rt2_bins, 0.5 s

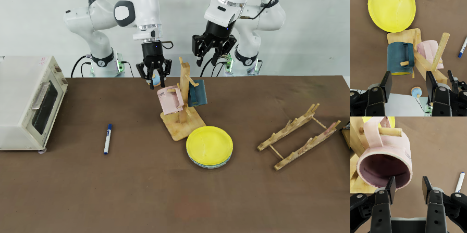R 413 -81 204, 60 11 -79, 42 -89 20, 42. L 459 87 358, 7 -19 -98, 27 -94 20, 50. Camera 1066 -35 892, -59 2 -81, 3 100 1

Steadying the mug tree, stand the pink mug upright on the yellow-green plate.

0 128 128 128 128 128 128 133 117 98 135 146 136 123 97
